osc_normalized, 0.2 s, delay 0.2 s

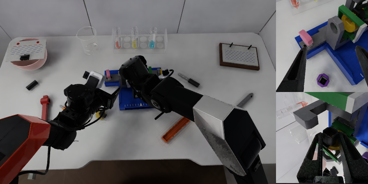R 434 25 108, 71 23 -67, -68 -4 -73, 20. L 398 112 105, 82 -45 -36, -48 -88 0, 67. Camera 68 17 696, 46 -1 -89, -1 -100 0

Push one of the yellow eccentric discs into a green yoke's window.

[0.000, 0.011, 0.005, 0.015, 0.004, 0.000, 0.79, 0.000, 0.000, 0.000, 0.000, 0.000, 0.000, -0.41]
